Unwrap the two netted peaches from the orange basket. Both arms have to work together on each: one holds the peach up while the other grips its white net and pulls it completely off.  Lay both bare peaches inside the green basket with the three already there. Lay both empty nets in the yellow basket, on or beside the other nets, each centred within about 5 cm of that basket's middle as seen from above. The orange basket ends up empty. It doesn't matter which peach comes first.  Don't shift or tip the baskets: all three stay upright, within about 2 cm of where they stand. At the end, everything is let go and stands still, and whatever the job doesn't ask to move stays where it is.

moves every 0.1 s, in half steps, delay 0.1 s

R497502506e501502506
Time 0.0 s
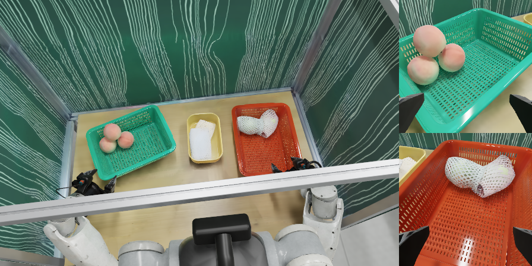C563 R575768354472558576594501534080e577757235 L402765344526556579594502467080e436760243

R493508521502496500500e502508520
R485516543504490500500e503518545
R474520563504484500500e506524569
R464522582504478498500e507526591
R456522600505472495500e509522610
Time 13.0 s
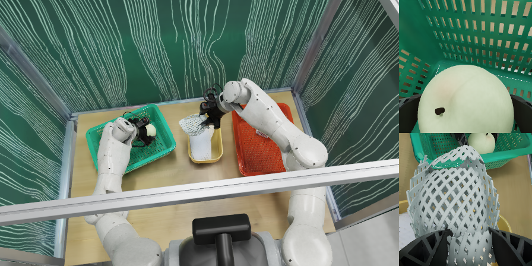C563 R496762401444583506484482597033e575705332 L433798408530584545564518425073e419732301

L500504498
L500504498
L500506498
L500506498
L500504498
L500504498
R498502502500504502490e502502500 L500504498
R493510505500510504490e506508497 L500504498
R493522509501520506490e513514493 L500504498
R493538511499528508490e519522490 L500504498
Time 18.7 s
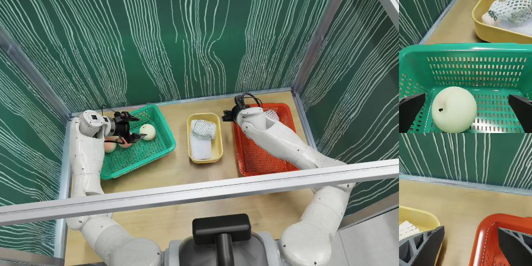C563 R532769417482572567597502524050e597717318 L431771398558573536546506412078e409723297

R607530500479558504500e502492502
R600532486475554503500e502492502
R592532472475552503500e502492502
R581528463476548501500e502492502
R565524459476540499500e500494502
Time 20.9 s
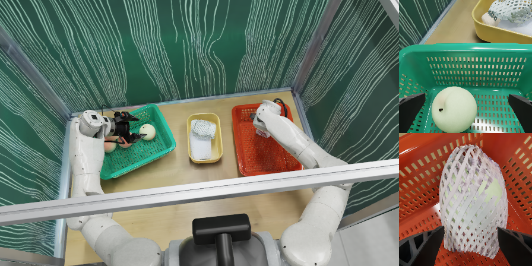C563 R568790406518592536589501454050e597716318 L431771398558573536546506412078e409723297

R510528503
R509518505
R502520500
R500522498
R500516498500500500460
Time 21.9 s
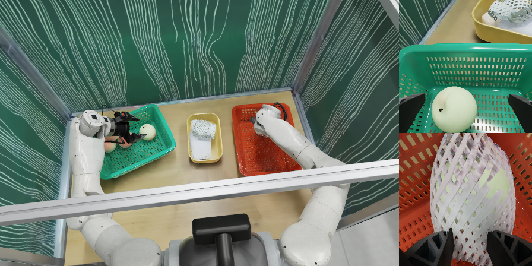C563 R569796407518592536589501454026e597717318 L431771398558573536546506412078e409723297

R500474500500496500490
R500446500502492498490
R496410502504488498490
R492390499504486498490
R475386493504484498490
R459390487506484499490
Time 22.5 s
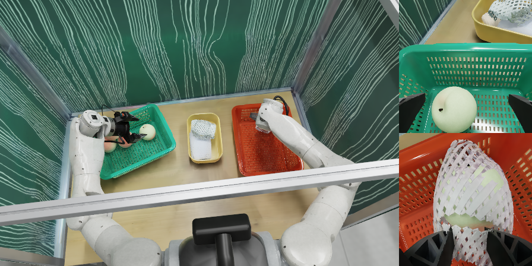C563 R566780405515591538593500463026e600712317 L431771398558573536546506412078e409723297

R444404483506478499490
R440412483506472499490
R453446490508470499490e512462497
R468472500508468501490e517468494
R488484503506478499490
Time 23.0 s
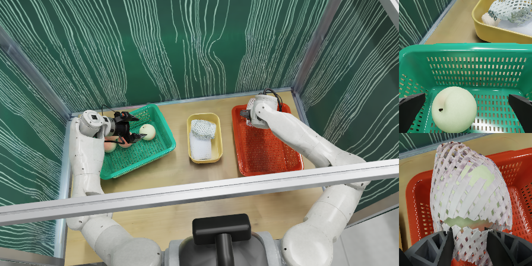C563 R552762401505589545599500488026e603705317 L431771398558573536546506412078e409723297

R485486506508476499490
R475494503508466499490
R488498501504480500490
R488500499504480500490
R478500501506470499490
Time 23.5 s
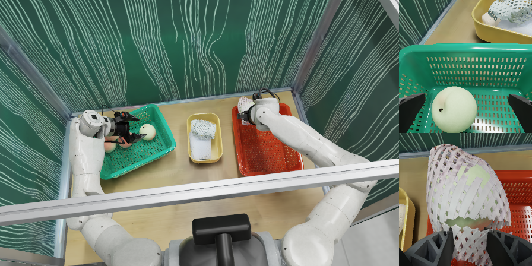C563 R548760402495586550600501508026e605703315 L431771398558573536546506412078e409723297

R488500499504480498490
R486500498502478500490
R478500499504468502490e509484493
R488500501504480502490e509482495
R493492505506480501490
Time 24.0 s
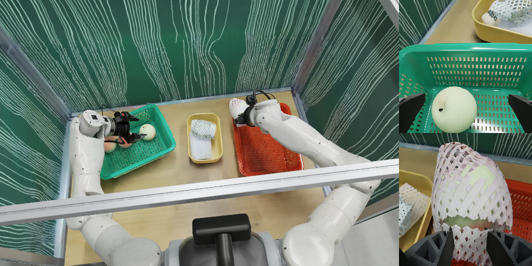C563 R541761402482585550595501532026e607702314 L431771398558573536546506412078e409723297

R479490508508470503490
R490498503504480500490
R490500503504480500490
R480498502506472503490e502474500
R490498503504480500490e502470502
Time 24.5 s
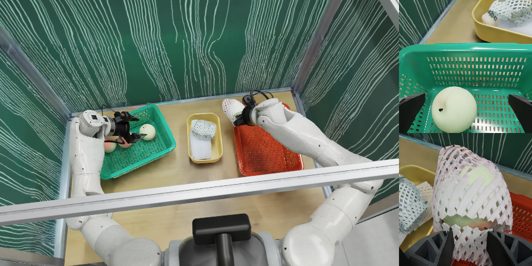C563 R535761402467582547583502555026e608700314 L431771398558573536546506412078e409723297

R493486509506482501490
R485484510506476503490
R485496504504478502490
R483494504504480502490
R484496502504480502490
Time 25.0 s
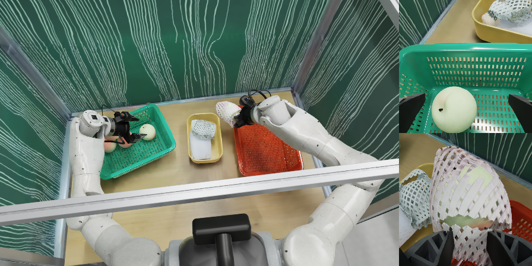C563 R532760402458580544573501569026e607697314 L431771398558573536546506412078e409723297

R485494504504482502490e493480507
R487494505504484502490e491478509
R487490507504484502490
R487490507504486502490
R489496505502488502490
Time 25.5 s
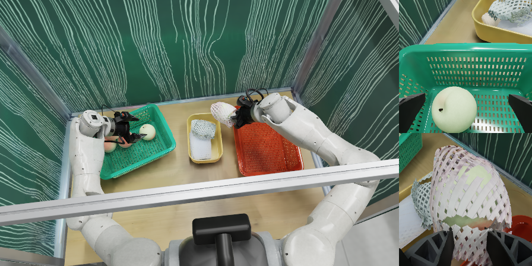C563 R529759403450578538561501579026e606694316 L431771398558573536546506412078e409723297

R490496503502488502490
R492496503504488502490
R490496503502488500490
R492498503502490500490
R487494505504488502490
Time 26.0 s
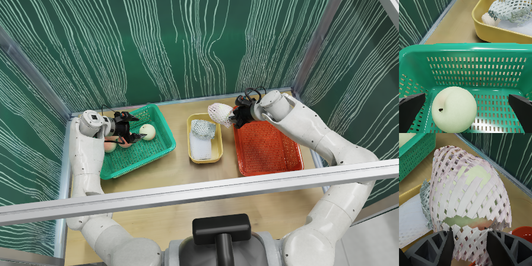C563 R526759403444576533551500586026e604693318 L431771398558573536546506412078e409723297

R490496501502488502490
R492498503502488502490
R490496503502488502490
R490498503502488500490
R492496503502492500490
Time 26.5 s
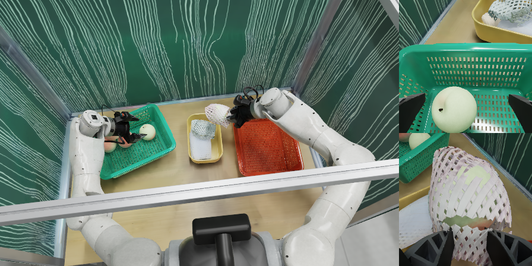C563 R523759403439575527541500591026e602693319 L431771398558573536546506412078e409723297

R496496502
hold
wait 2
L506488481500502498500
L515476461501506494500
L519464438499508492500
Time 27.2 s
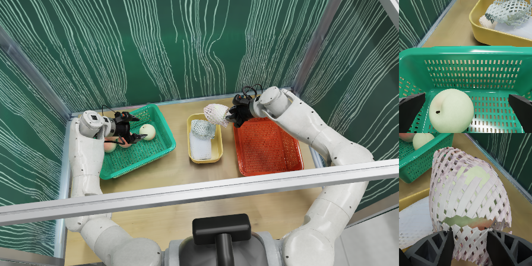C563 R523758403439574527540500592026e601693320 L432768395560572535545506411078e406723293

L523458424499510492500
L526454418501510492500
L526456418501510490500e454476428
L526456416501510490500e456466430
L522460416499510494500
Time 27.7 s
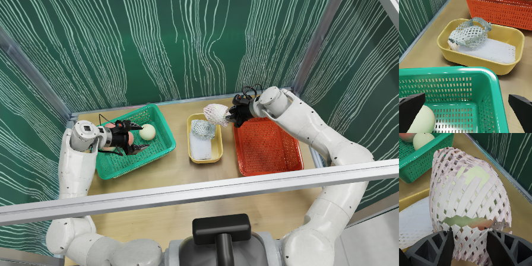C563 R523758403439574527540500592026e601693320 L439757377569566530538503408078e398721279

L528458417499510492500
L528456419499510492500
L526458418499510492500
L525458420501510492500
L514478451500506496500e483448460
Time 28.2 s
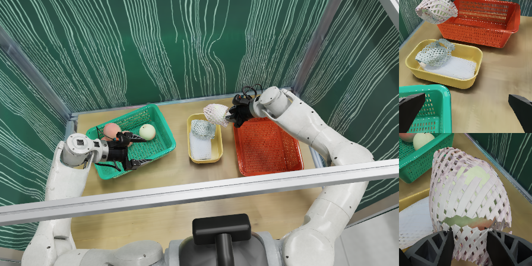C563 R523758403439574527540500592026e601693320 L446743355578558524529500404078e390712264

L502498480e493472487
L498504496
hold
hold
hold
R463506486500488504490e487510509
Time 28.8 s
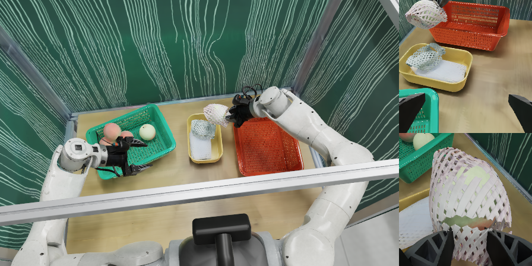C563 R523758403439574527540500592026e598695321 L447743353578559523528500404078e389707260

R372516441501458512490e456536529
R275530375501426522490e418568547
R235538318499408530490e394594548
R338532370494442519490e428566528
R377522381494454517490e436560515
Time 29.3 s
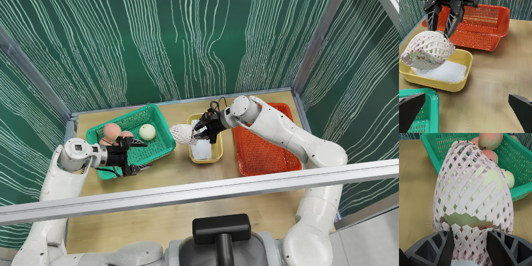C563 R481762377422562490488501599026e587705327 L447743353578559523528500404078e388707260

R408508407498462516490e449550506
R434508430495476509490e465534504
R480506480498494504490
hold
hold
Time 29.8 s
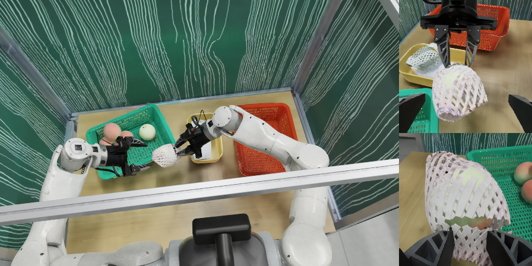C563 R469763365421557477472499596026e579712329 L447743353578559523528500404078e389707260

hold
hold
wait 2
L507518507504500504500e502510502
L525560525515498512500e507530507
L550598540526500515500e515554510
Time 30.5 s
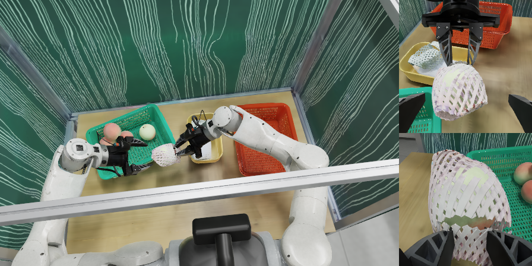C563 R470763365421556477472499596026e579712329 L448748356574561527529507405078e389710260

L572604539533502514500e519566506
L577582529533502510500e522562503
L559548513524502503500e517542496
R497498494 L532518502510502499500e508520497
L506506499
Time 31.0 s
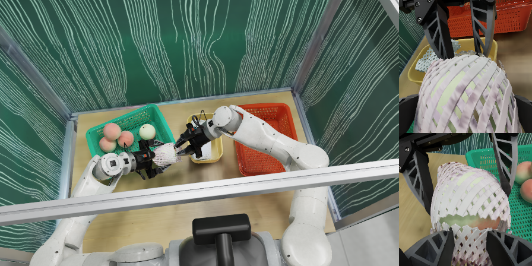C563 R470763365421557477472499596026e579712329 L461764363570559541527530409079e393720261

hold
hold
hold
hold
L500500500500500500460
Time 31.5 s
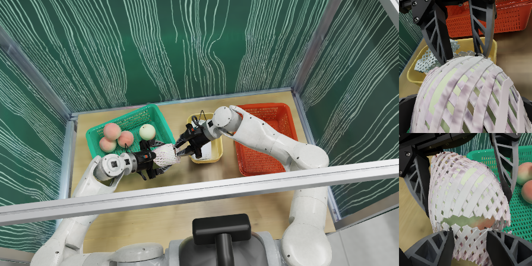C563 R469763365421556477472499596026e579712329 L461764363570559541527531409079e393721261

L500500500500500500460
L500500500500500500460
L500500500500500500460
L500500500500500500460
hold
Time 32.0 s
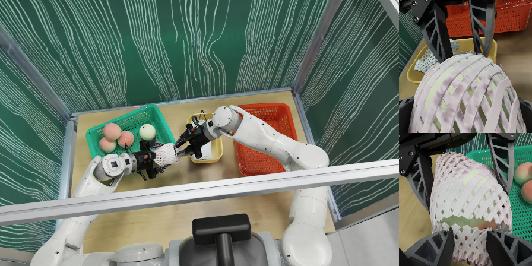C563 R469763365421556477472499596026e579712329 L461764363570559541527531409071e393721261

hold
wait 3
R515502506501500494490e506498499
R558508519506500481490e521492494
R612512539512500467490e539486491
R653508556515504457490e552482484
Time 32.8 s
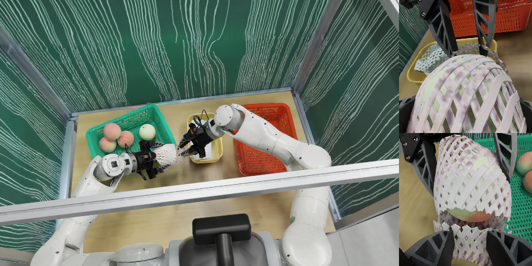C563 R480765367429567478470500595026e582711328 L461764363570559541527531409071e393721261

R666498564513510455490e554480482
R648488558510514463490e548480481
R602490538507512477490e534486486
R548494520503508488490e517494494
R519500510500504496490
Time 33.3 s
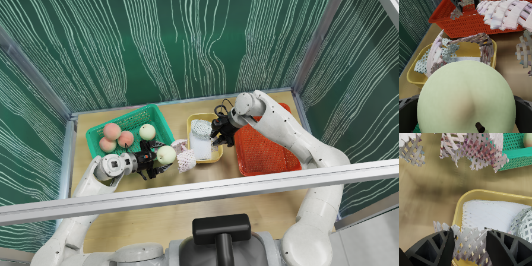C563 R507764377447584487476500597025e591708325 L462764363570558541527531409071e393721261

R509500507
R504500504500502500477
R502498502500500498477
R502500502500500498477
hold
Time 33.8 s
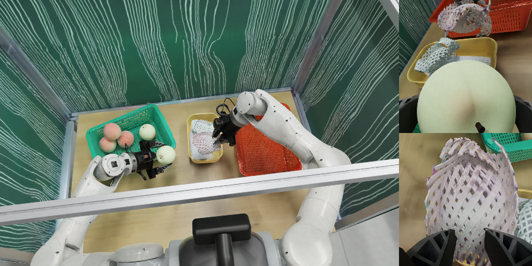C563 R509764378448585488477500597024e591708324 L461764363570559541527531409071e393721261

hold
hold
L499500508498496498490e502502502
L493502527495484491490e503506508
L484506552488468484490e506510517
L472516569480456480490e509512527
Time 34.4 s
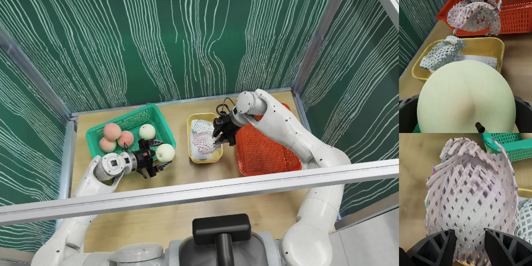C563 R509764378449585488477500597024e591708325 L460765367569557545536527411071e393722262

L460528580474448479490e512514536
L448546581466442482490e513514544
L441564572461442485490e516512550
L439576557457444491490e518508552
L439584537452448496490e518504556
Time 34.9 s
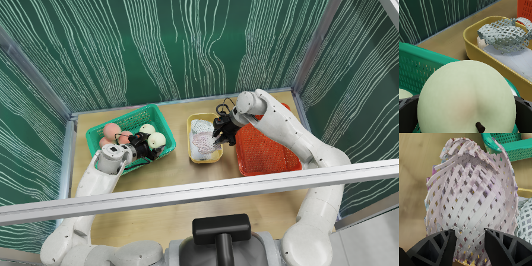C563 R509764378449585488477500597024e591708325 L446779386549565558581492441071e397724273

L446580516451456502490e518498556
L452572498453464507490e518494552
L461556489459474509490e517490548
L467542486465482510490e513490542
L475526487475488509490e510490531
